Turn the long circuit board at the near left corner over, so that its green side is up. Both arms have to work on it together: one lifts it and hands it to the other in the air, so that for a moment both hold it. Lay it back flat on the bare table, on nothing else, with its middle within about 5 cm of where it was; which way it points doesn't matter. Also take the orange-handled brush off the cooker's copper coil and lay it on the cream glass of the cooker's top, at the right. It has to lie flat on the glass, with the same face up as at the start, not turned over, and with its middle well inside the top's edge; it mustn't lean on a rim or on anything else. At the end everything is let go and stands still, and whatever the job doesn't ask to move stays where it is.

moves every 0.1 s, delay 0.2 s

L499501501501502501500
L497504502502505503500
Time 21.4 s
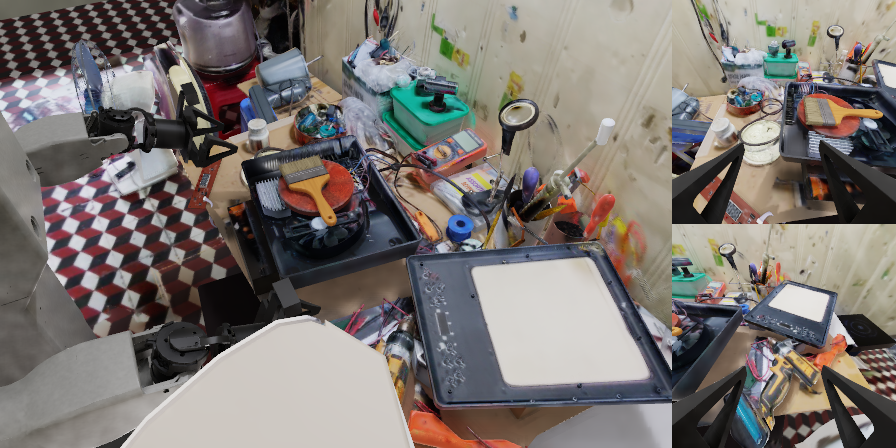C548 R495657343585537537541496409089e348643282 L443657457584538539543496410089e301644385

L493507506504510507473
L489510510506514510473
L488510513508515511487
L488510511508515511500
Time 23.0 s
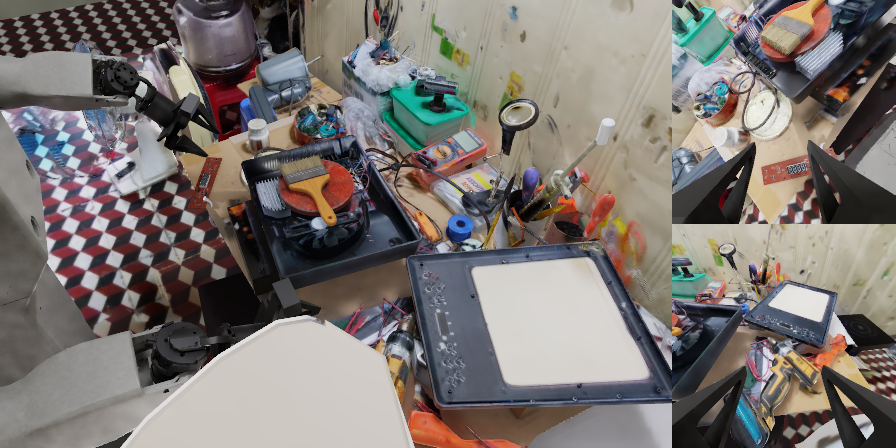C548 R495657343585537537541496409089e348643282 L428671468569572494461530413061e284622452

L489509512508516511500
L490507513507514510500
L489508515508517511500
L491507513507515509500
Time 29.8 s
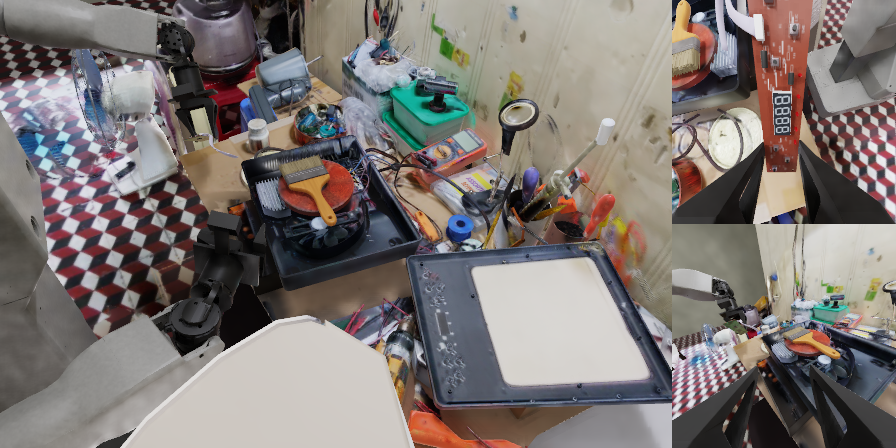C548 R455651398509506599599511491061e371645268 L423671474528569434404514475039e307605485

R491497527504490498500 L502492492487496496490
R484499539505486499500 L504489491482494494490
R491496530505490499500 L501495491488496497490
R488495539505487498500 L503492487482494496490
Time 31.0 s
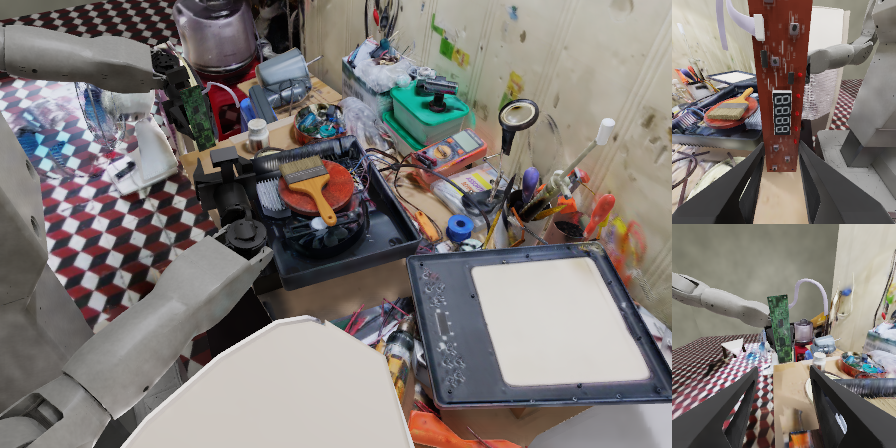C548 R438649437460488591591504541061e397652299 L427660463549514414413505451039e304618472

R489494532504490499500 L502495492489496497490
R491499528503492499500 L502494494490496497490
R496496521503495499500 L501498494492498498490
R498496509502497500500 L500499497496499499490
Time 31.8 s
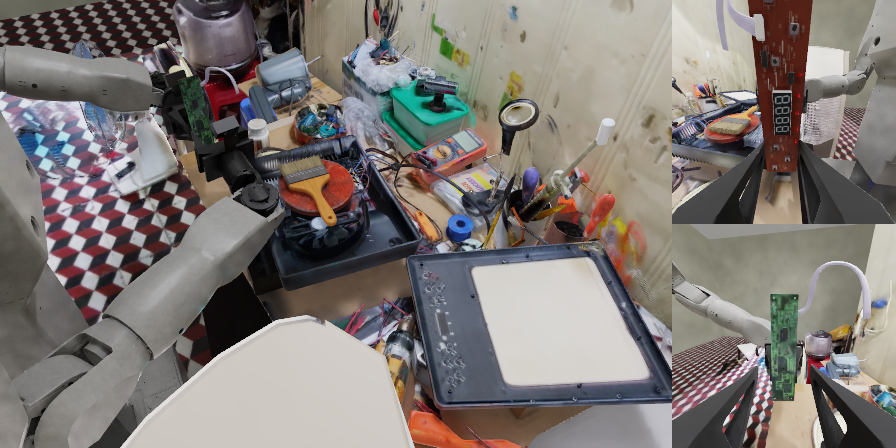C548 R432647452446483582584500555061e404651316 L428658460555495417417500445039e304624466

hold
hold
R496501505
R492502512
R487503519
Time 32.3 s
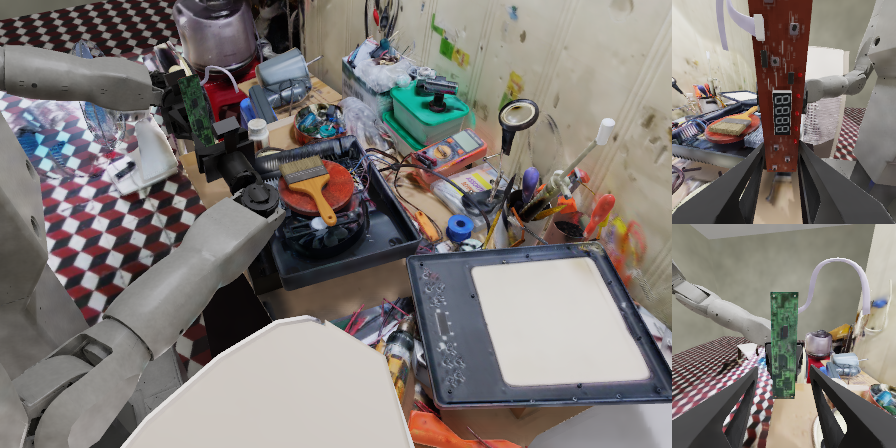C548 R433647452446484582584501555061e404651316 L428658460555495417417500445039e304623466

R481501526
R483497523
R490496517
R497497508501501499465e506499502
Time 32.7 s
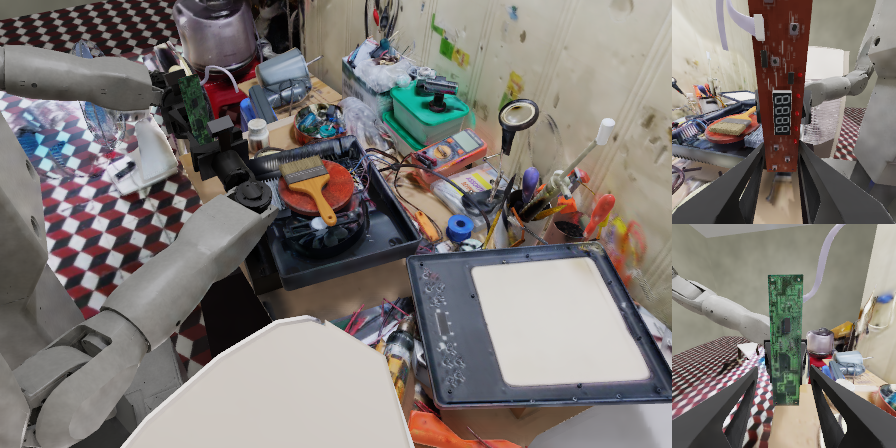C548 R426650459445484582583502556061e403651320 L428657460555495417417500445039e303623466

R501499503500501499465e508499497
R504501499500501499478
R500501499500499499487
R500500499500499499487
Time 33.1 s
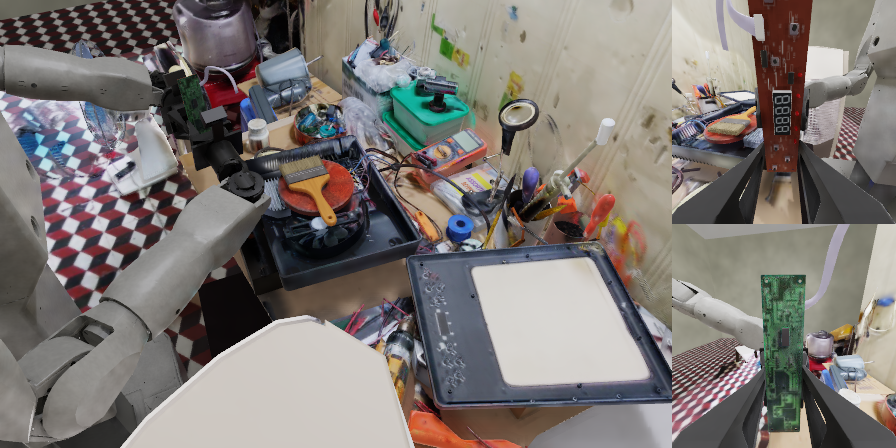C548 R426648462447483583584501554040e403651322 L428657459555496417416500445039e303623466

R500500499500500499487
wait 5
L500500501500500500524
L500500501500500500524
L497501504500500500517
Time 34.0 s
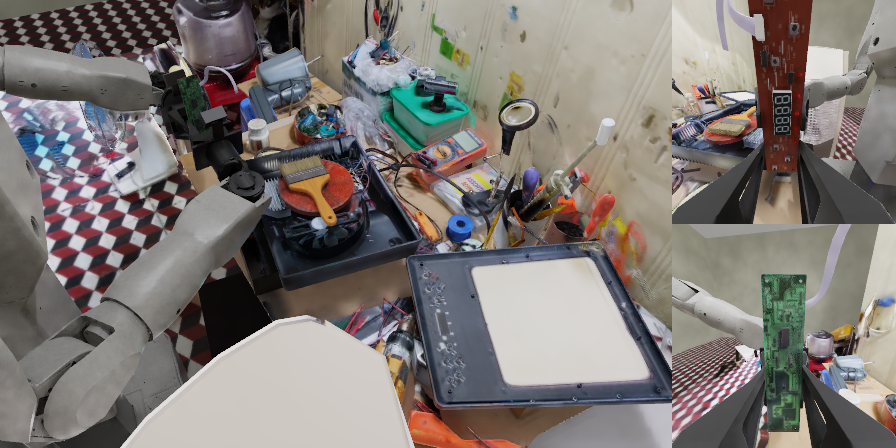C548 R425648462446484583584500555040e404651321 L428657460555495417416500445045e303623466

R500497502 L493502505
R499498502e507499498 L484502511
Re509499497 L476501515
R499502502496499497490 L463499516e476475512
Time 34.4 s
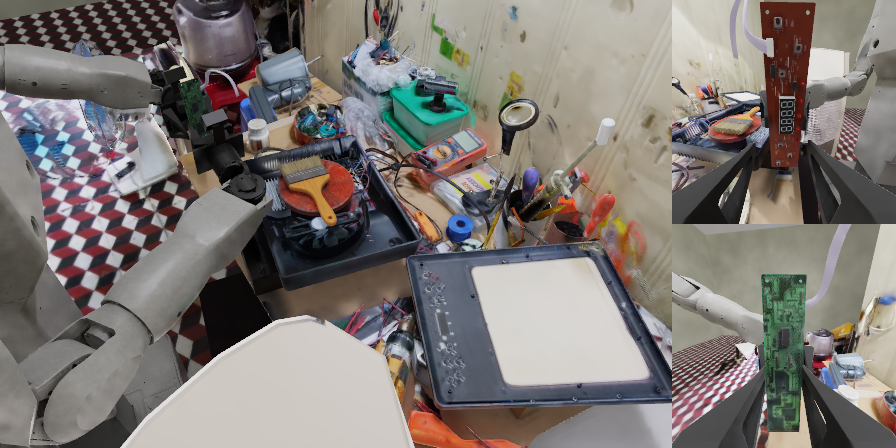C548 R426649462447484583584501554040e405651321 L426656463556494417417501444061e301621467

R502506502492500495490 L454498515e469468514
R499512504487501491490 L441495512501502502500
R496515505483501488490 L437490509
R492519506478500486490 L432487501e453451504
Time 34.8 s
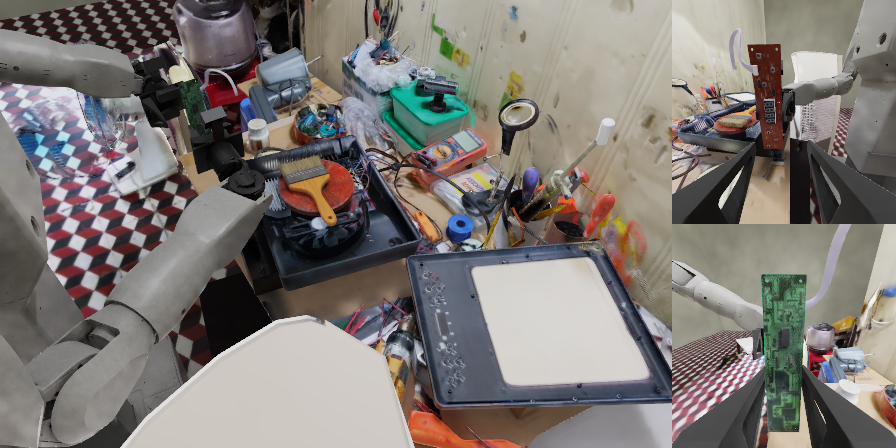C548 R426653463446497584584501554040e408650320 L411654472556495418417501444061e293613470

R495521506476500484490 L424486497e449446501
R496522508474500481490 L425485496e450449496
R497524509471501479490 L426483497e451454489
R497526509472501480490 L435484496e457463486
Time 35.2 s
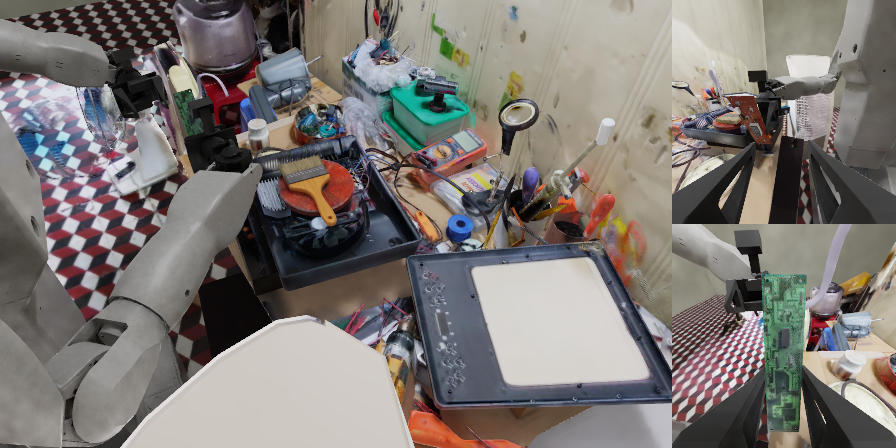C548 R422664464450539577585503553040e416648321 L396651473556495418417501444061e282603471

R498525509475500482490 L443487495e463472483
R498531509475500482490 L455492494e471481484
R501540507474500481490 L469496494e480489486
R502540506477500484490 L483501494e489497489
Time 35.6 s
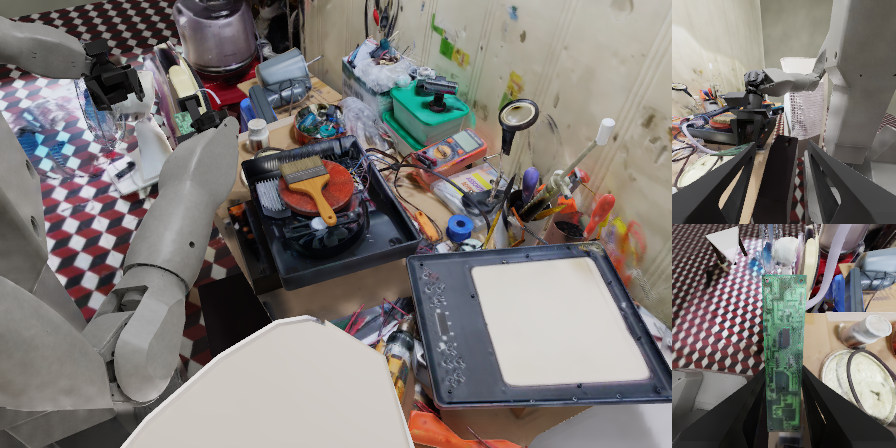C548 R421678466467578553586502552040e426643330 L383646474556495417417501444061e274597468

R502536507481500487490 L493504493
R503531506485500489490 L499501496
R504528504487500490490e478496529 L500500497
R502519502491500493490e474502519 L500500498
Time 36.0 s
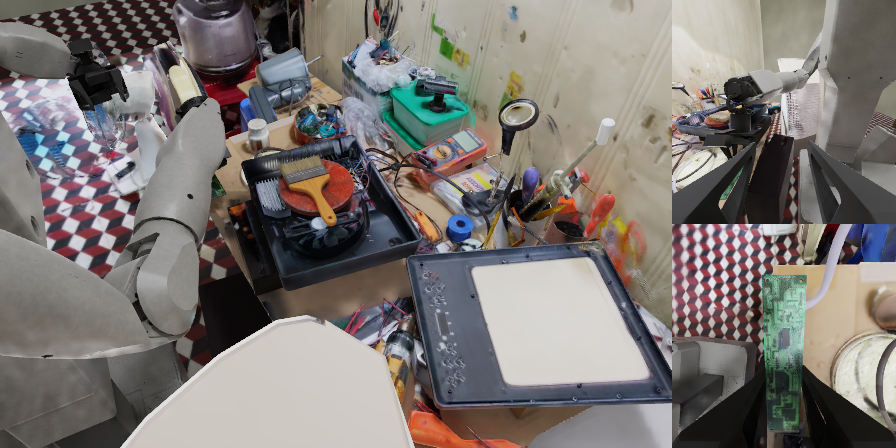C548 R420694468483595527586501551040e428637344 L378647473556495417417500444061e270595465

R495515501495501497490 L500501498
R487512497496499501490 L499501498
R495506497
R500503498
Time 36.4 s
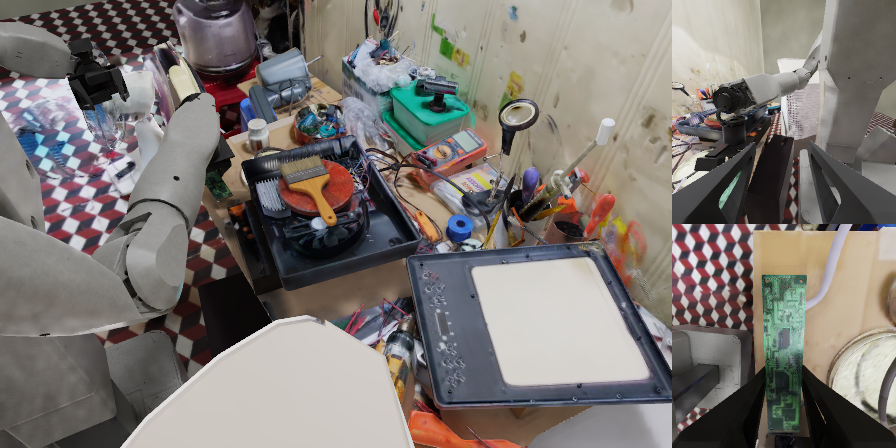C548 R420699469488598519586500552040e423636351 L378646472556495417417500444061e270595465

R502502499
R501503499
R501502499
R500502499
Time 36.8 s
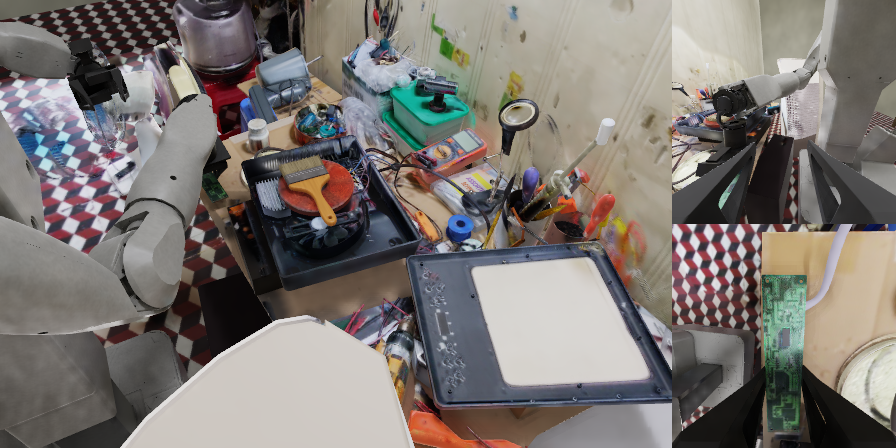C548 R420699469488598518586501551040e422636352 L378646472555495417417500444061e270595465

hold
hold
hold
R501502500
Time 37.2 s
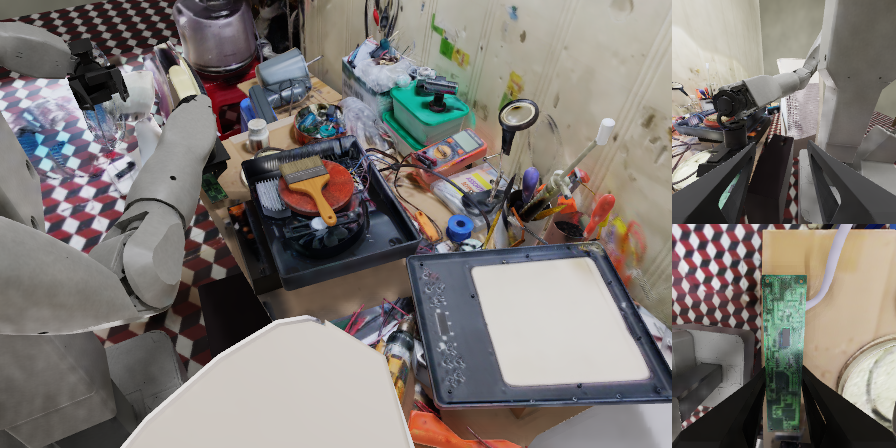C548 R420699469488598518586501552040e422636352 L378646472555495417417500444061e270595465

R501504500501501499490
R501506500
R498507500
R497508499
R497508499e487504500
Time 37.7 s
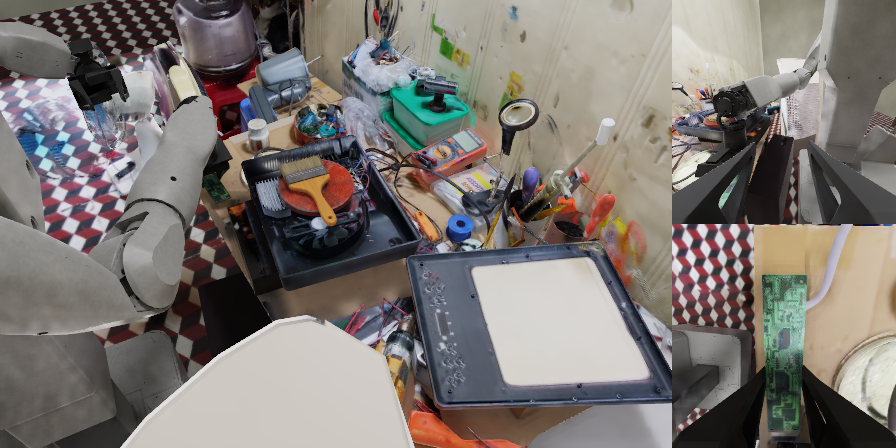C548 R422701469491598519586498551040e421637351 L378646472555495417417500444061e270595465

R498508500e487504500
R494508500
R491507500
R500500500500500500490
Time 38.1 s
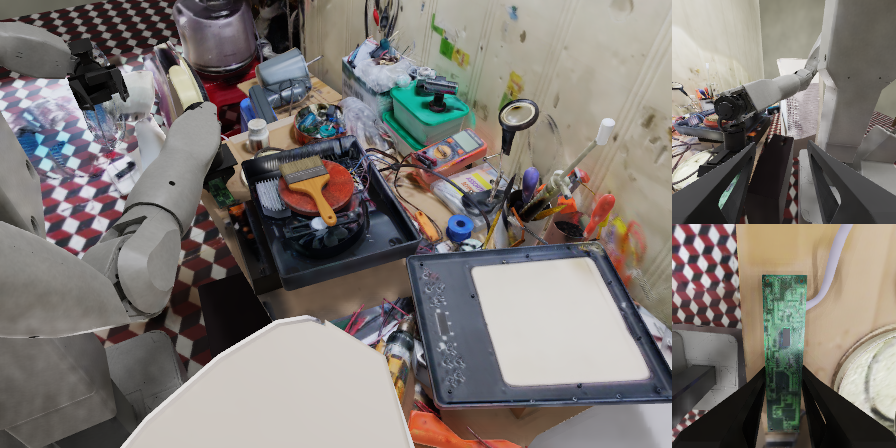C548 R424703469492598519587498550040e419637351 L378646472555495417417500444061e270595465

R500500500
hold
R497501500
R498501499500500500519
R498501499500500500519
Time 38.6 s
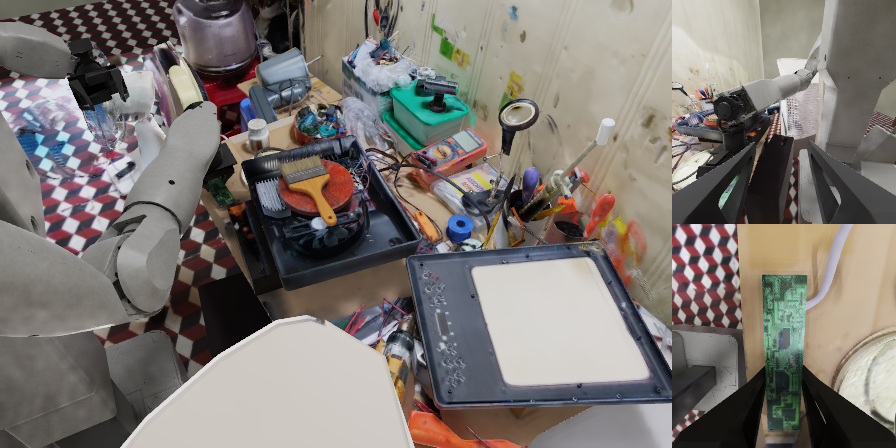C548 R424703469492598519587498550040e419637352 L378646472555495417417500444061e270595465

R498501499500500501515
R498501499
hold
hold
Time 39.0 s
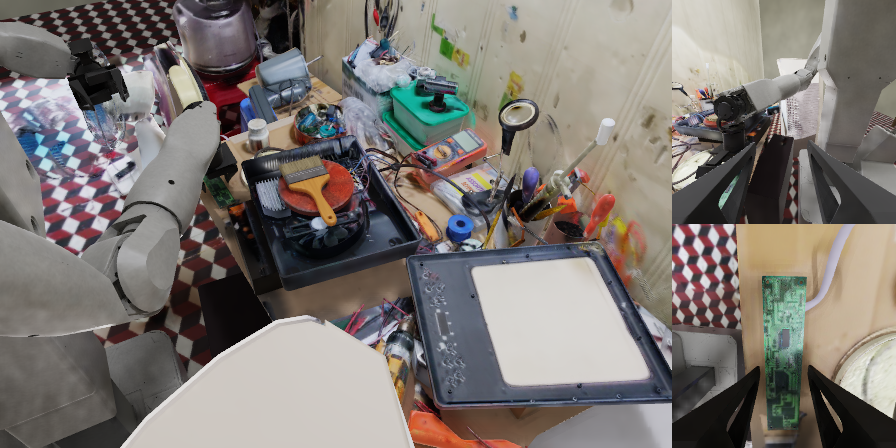C548 R424703469492598520587497550057e419637352 L378646472555495417417500444061e270595465

R499493500
R499486499
R502467500502499500500
R503452499504498501500
R509436495511497506491
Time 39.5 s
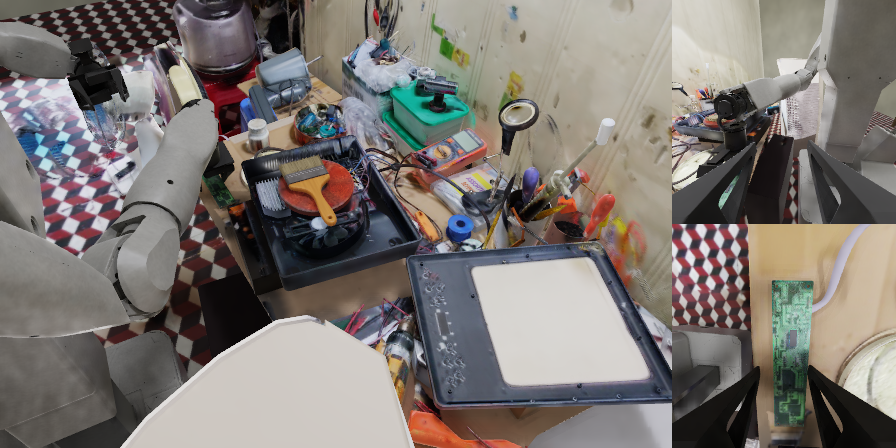C548 R420698468489598519586500551057e420638350 L378646472555495417417500445061e270595465

R510431489515496510491
R509442481516494512495e504513466
R511453481516494511500e494514469
R503472485511496508500
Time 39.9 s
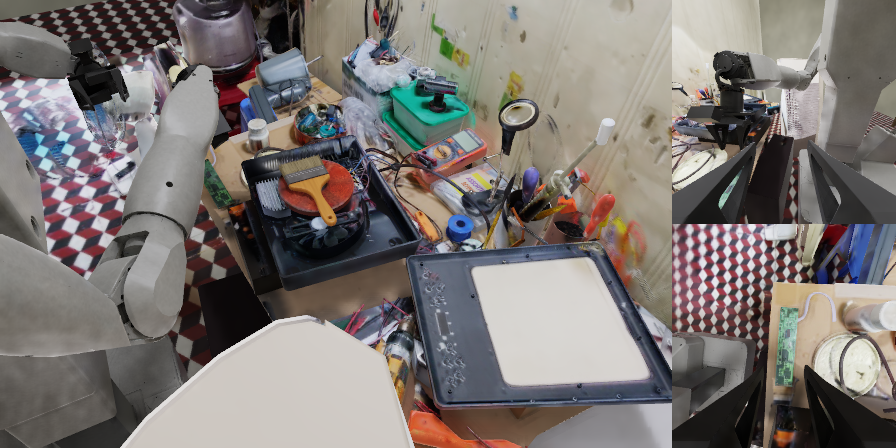C548 R425669467476590536583500556048e423640342 L378646472555495417417500445061e270595465

R495483489507497506500
R499492495504499503500
R499495500
R500498501
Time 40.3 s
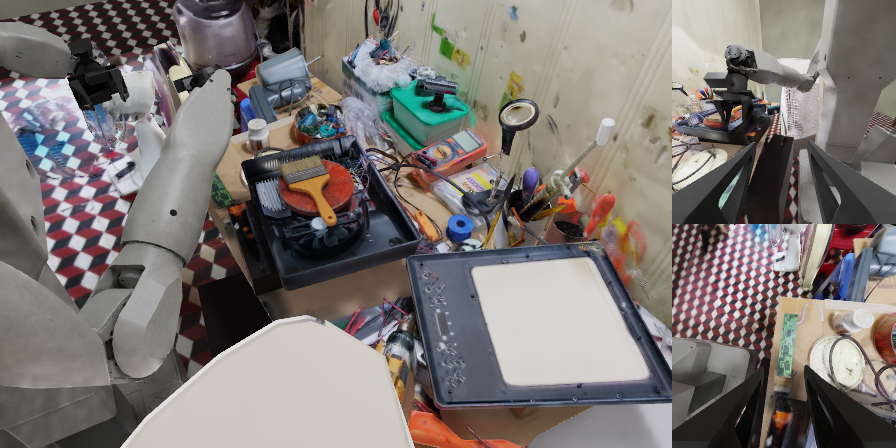C548 R426662461467583545581501559048e422643335 L378646472555495417417500445061e270595465

R501497501
R501497501
R501497501
R501498501
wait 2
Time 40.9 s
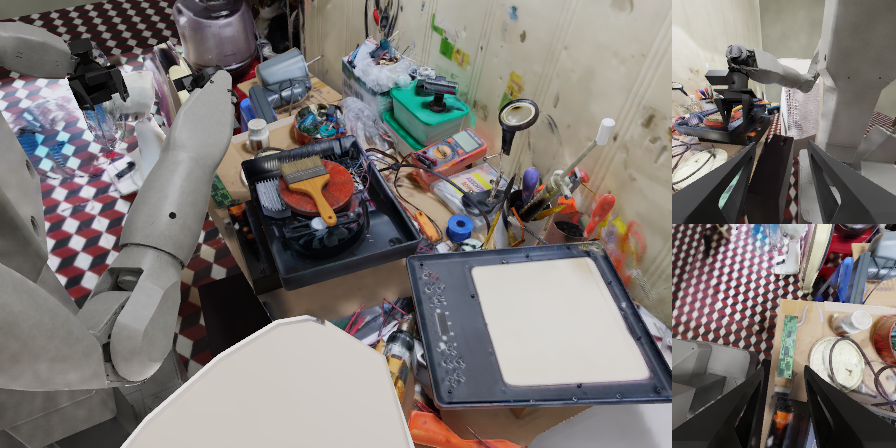C548 R426662461467583545581500559048e421643335 L378646472555495417417500445061e270595465

R503499500e500500501
R513496500501501500500e499500501
R528494499503503501500e498501501
R543493496504505502500e496501500
R550495489504505503500e494502499
R555499483504506503500e492503498
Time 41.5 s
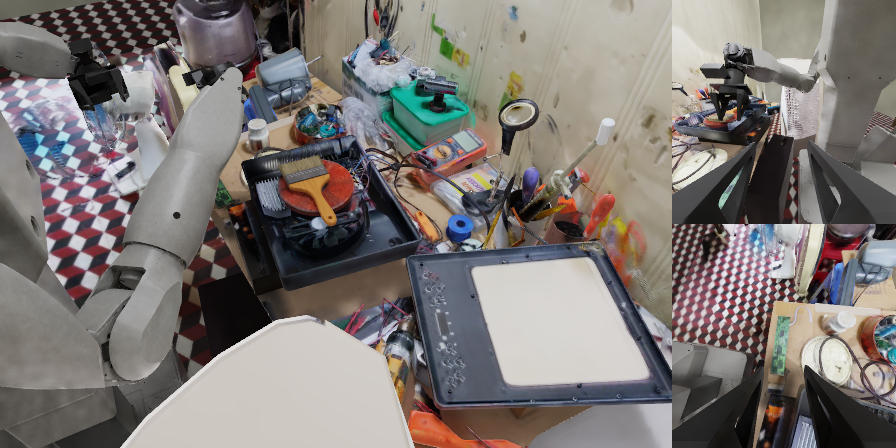C548 R436657461467580551582498556048e420643335 L378646472555495417417500445061e270595465

R558503477504507503500e491504498
R559508470504507503500e490504497
R557512464504507503500e490504497
R553516460503507503500e491504496
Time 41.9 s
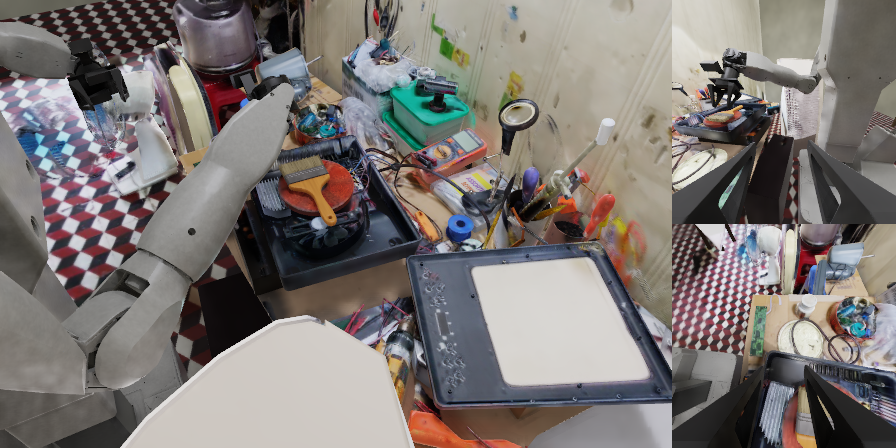C548 R462655452470574560588497548048e418644335 L378646472555495417417500445061e270595465

R545519459501506503500e491503497
R536519461501505503500e492503498
R527517466501504502500e492503498
R519515473500503502500e494502498
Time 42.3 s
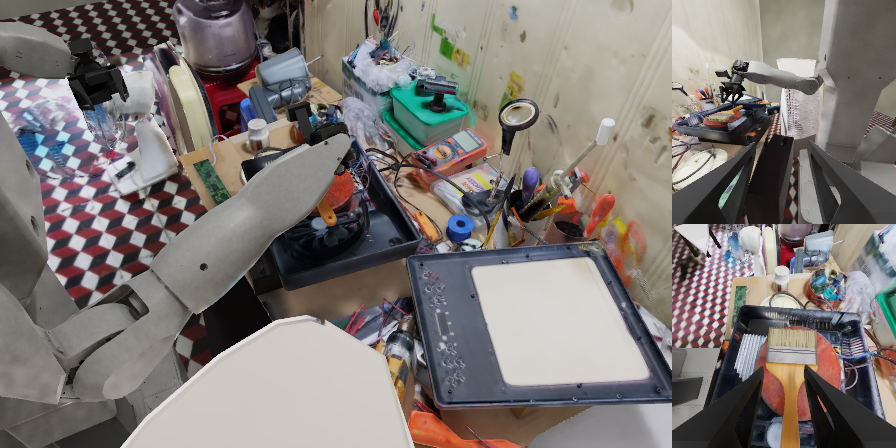C548 R484661434474571566592498539048e416646333 L378646472555495417417500445061e270595465

R509511484e496501499
R502505495e498501500
R498502500
R498502501
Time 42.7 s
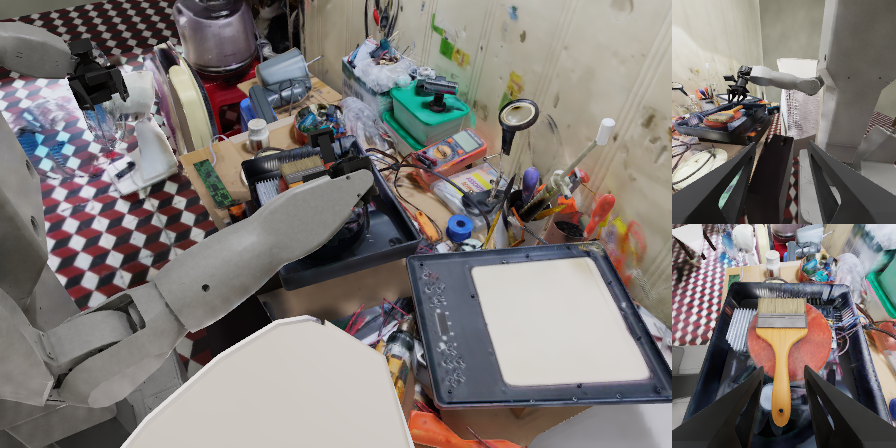C548 R490664426475570567593499536048e414646333 L378646472555495417417500445061e270595465

R499502500
R499502499
R499502499
hold
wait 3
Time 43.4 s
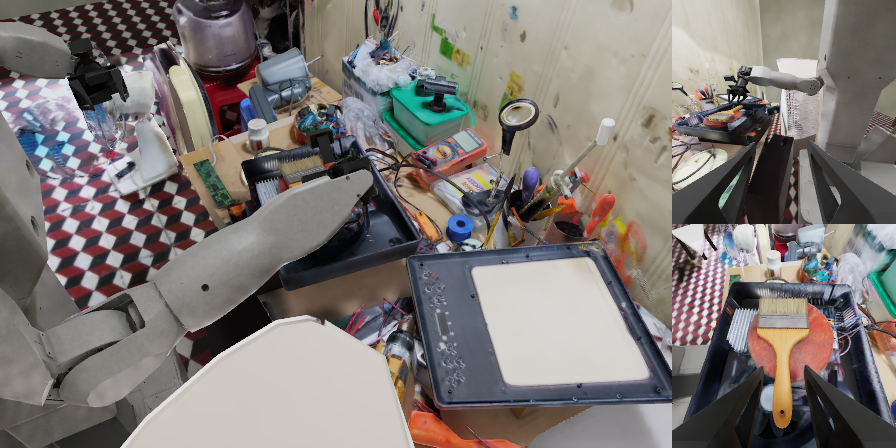C548 R489665426474570566593499537048e414646333 L378646472555495417417500445061e270595465

R499503502
R498505503
R498504503e510502484
R498504504e514502478
R501507499
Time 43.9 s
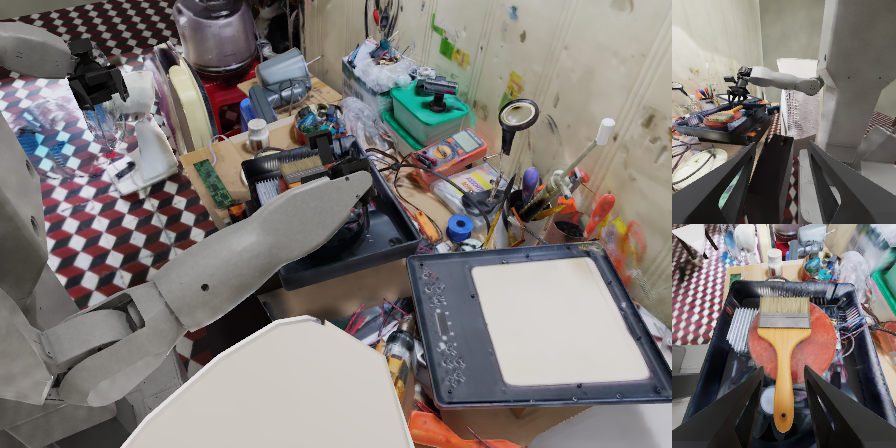C548 R487666429474570567593499537048e414646331 L378646472555495417417500445061e270595465

R511505494499503499500
R505501501e511499488
R500502504e512499487
R500502503
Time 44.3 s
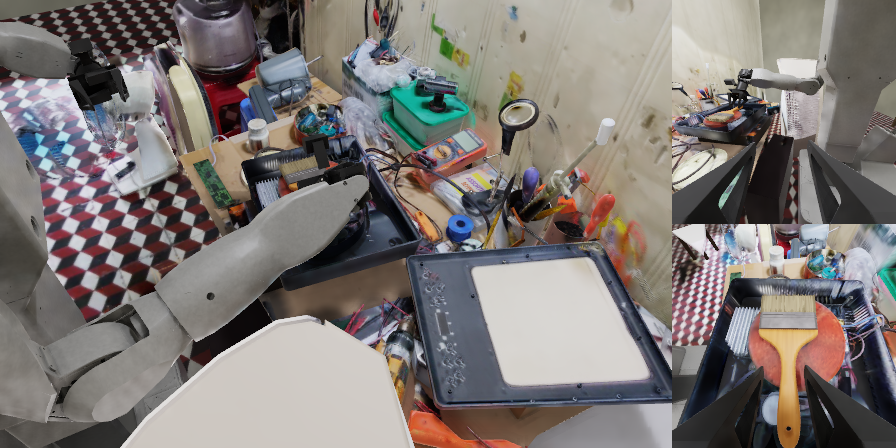C548 R487669429474570566593500536048e417647327 L378646472555495417417500445061e270595465

R506503499
R504503501
R502502503e507499493
R502503502e508499491
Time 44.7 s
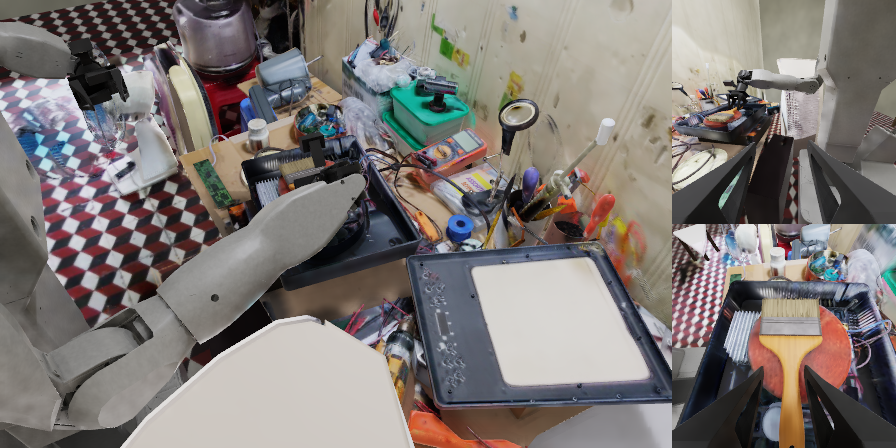C548 R485671430473570566593501537048e419647324 L378646472555495417417500445061e270595465

R503505498
R507506497
R505503499
R502503500
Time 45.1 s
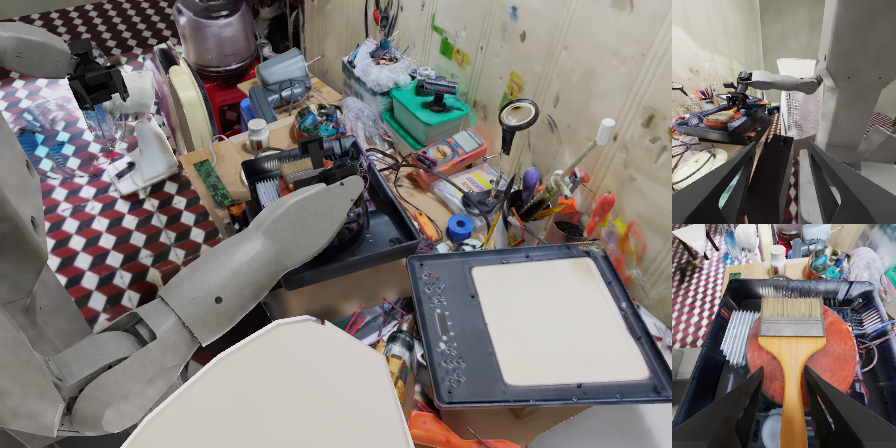C548 R485673431473570566593501537048e420647323 L378646472555495417417500445061e270595465

R502504500
R503506500
R504507500e504499495
R500500500500500500500
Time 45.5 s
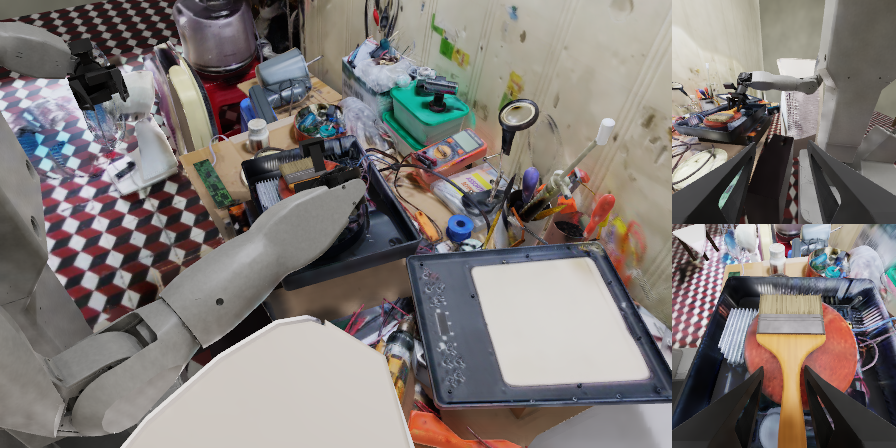C548 R485673431472569567593501538048e420647323 L378646472555495417417500445061e270595465

R500500500
hold
hold
R501499500500501500490
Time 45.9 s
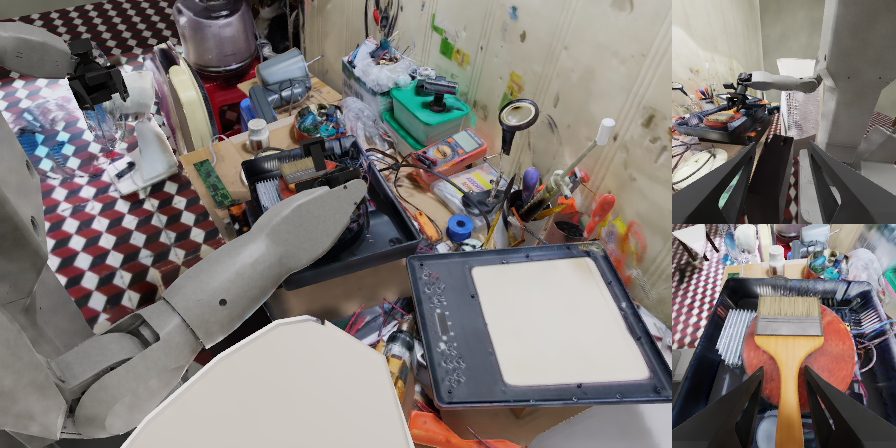C548 R485673432473569567593500538048e421646322 L378646472555495417417500445061e270595465

R501498500500501500490
R501498500500500500464
R501498500500500500471
R501499500500500500484
R501499499500500500487
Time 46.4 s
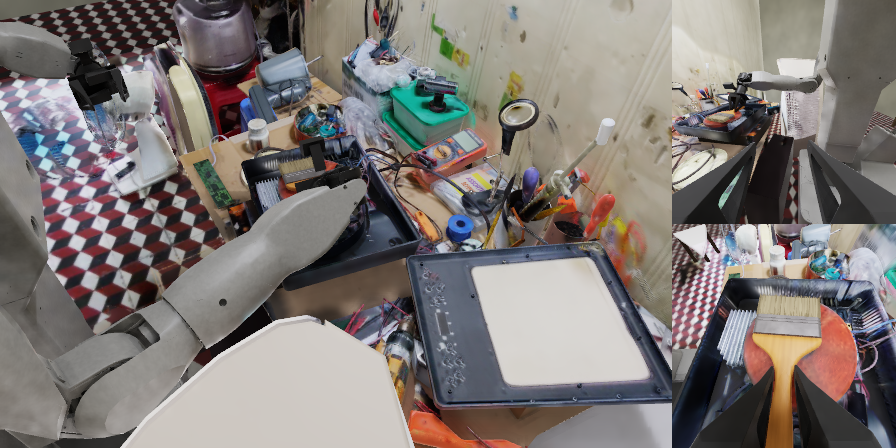C548 R485673432472569567593500538022e421646322 L378646472555495417417500445061e270595465

R501499500500500500487
R501499500500500500487
hold
hold
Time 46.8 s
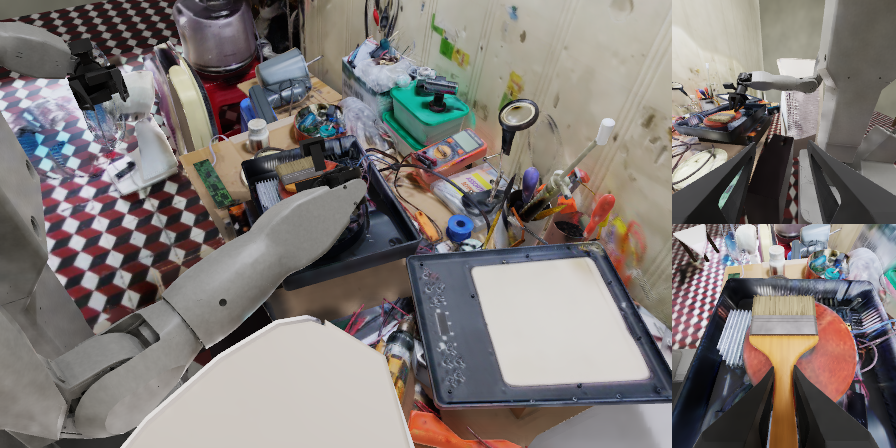C548 R485673432472569567593500538022e421646322 L378646472555495417417500445062e270595465

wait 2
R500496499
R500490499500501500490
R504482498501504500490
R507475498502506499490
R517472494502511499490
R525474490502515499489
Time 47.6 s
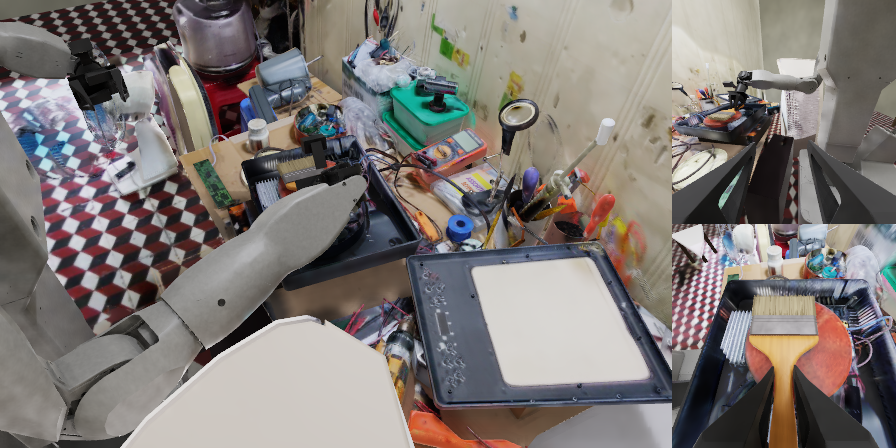C548 R486668431475569568594501533019e421647321 L378646472555495417417500445061e270595465

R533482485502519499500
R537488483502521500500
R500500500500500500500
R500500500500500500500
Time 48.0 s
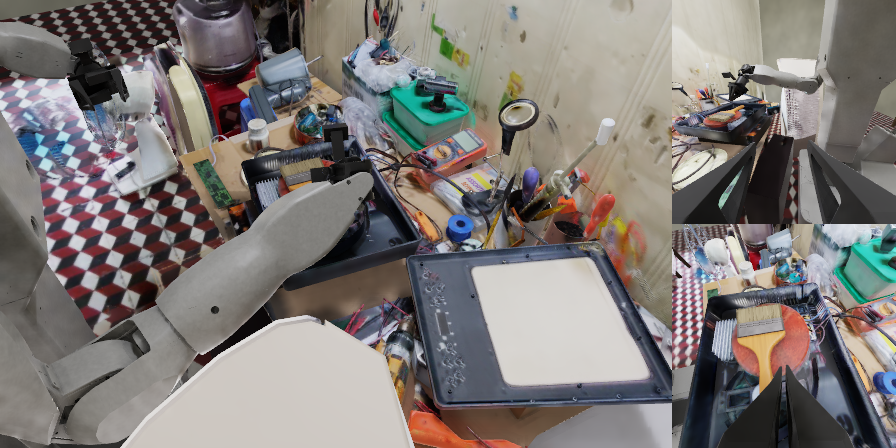C548 R501660423494568573600500508004e420647321 L378646472555495417417500445061e270595465

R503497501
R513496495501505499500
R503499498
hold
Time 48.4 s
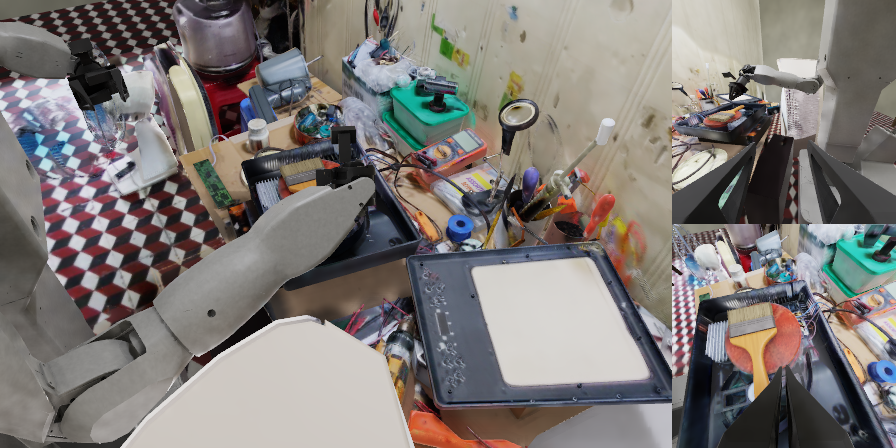C548 R500661424494568573600501508004e419647321 L378646472555495417417500445061e270595465

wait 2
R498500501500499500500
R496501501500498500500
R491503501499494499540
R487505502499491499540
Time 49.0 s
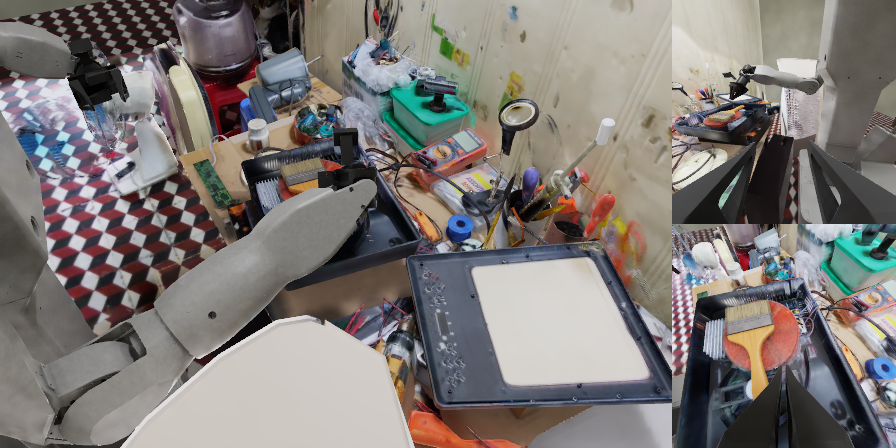C548 R500661424493568573600501508004e419647320 L378646472555495417417500445062e270595465

R486507501499490499529
R486507501499490499510
R486507500498490499500
R486507501498490500500
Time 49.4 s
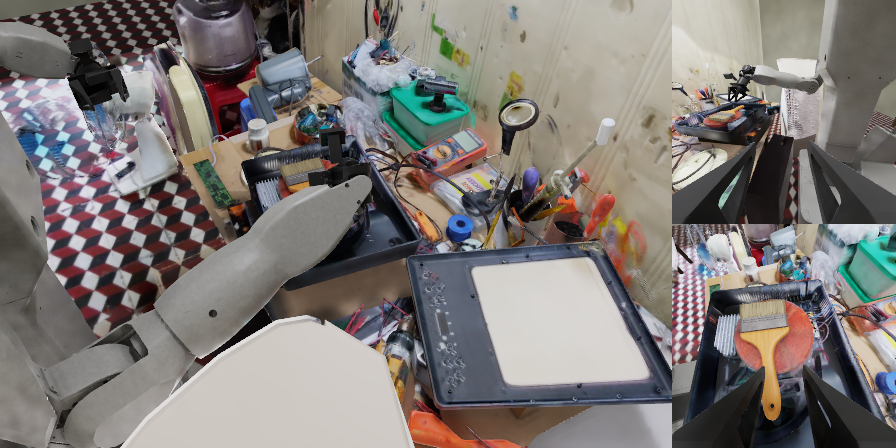C548 R493663425485569570598499522046e420647319 L378646472555495417417500445062e270595465

R492504501499493500500
R497502500500496500500
hold
hold
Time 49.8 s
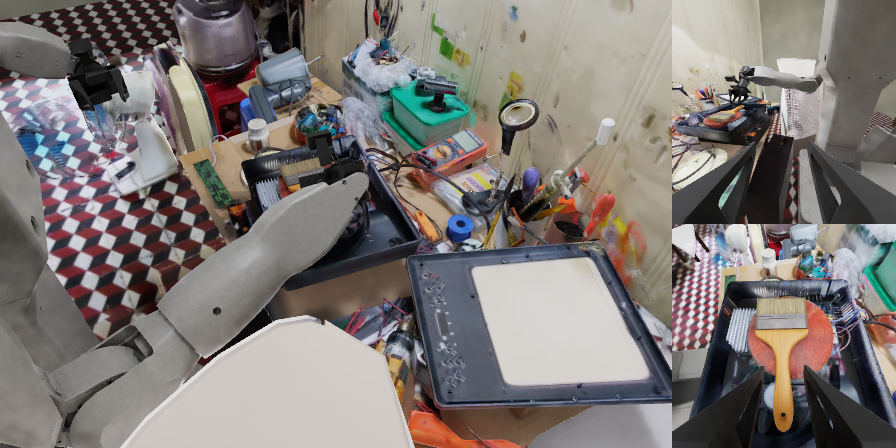C548 R488665425478571567595499532046e422647318 L378646472555495417417500445062e270595465

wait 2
R499502502
R499505503
R499506503
R498506504
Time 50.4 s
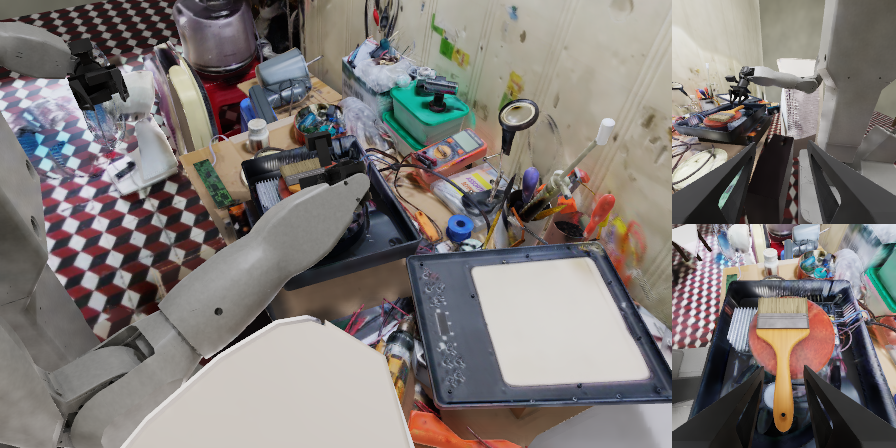C548 R488666425477571567594500533046e422647318 L378646472555495417417500445062e270595465

R498506504
R497507504
R498507504
R497507504
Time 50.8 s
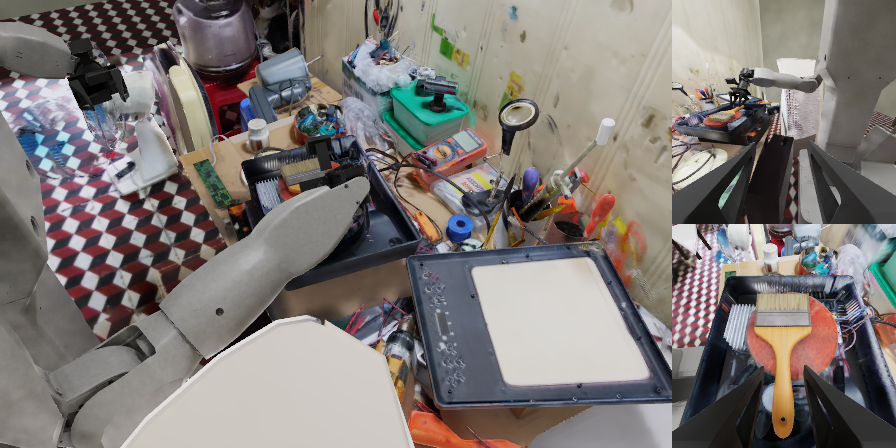C548 R488668426477571567594500533047e422647318 L378646472555495417417500445062e270595465

R498506504
R498507503e501500498
R499508501e501500498
R499509499
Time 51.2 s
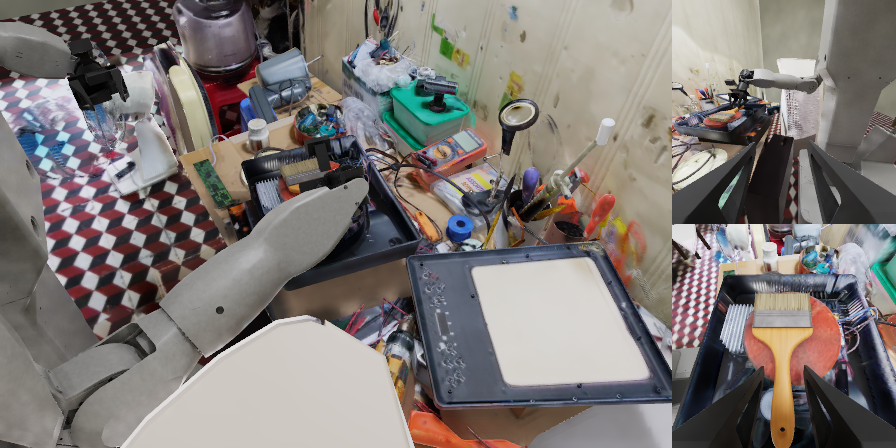C548 R488670428477571567594499533047e421647319 L378646472555495417417500445062e270595465

R501506499
R502505499
R500506500
R500508500
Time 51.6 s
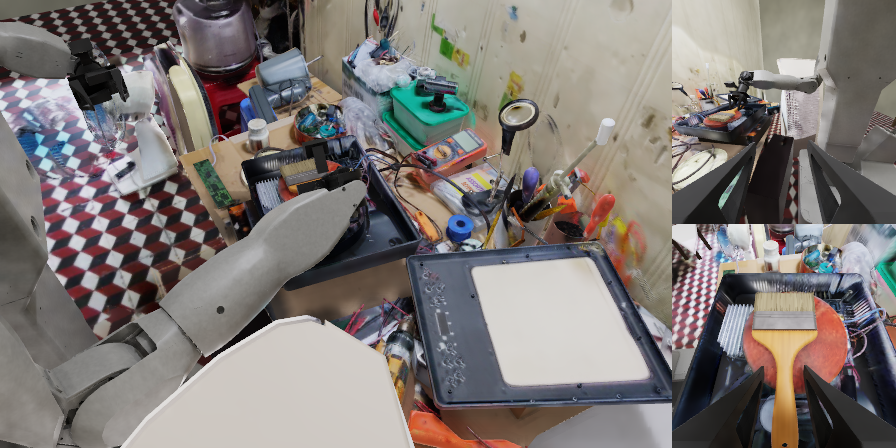C548 R487672428476571567594499534047e421647319 L378646472555495417417500445062e270595465

R500508500
R500508500
R500510499
R501509498499500500491
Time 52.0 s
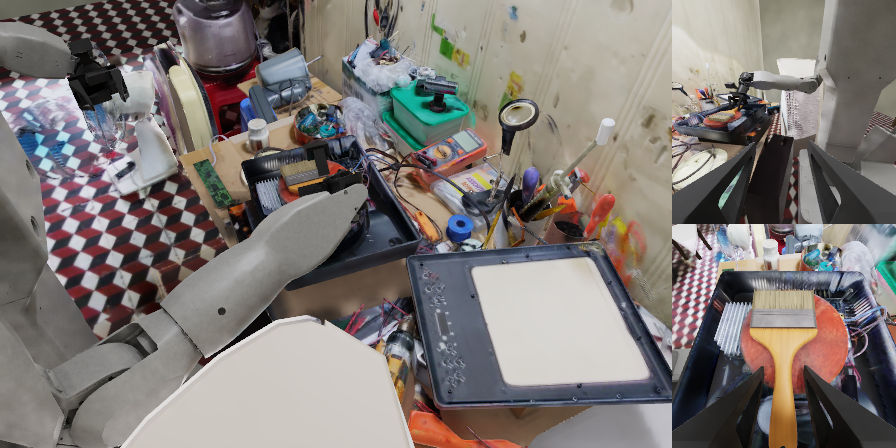C548 R487673428476570568594499534047e421647319 L378646472555495417417500445062e270595465

R500500500500500500491
R500500500500500500494
hold
hold
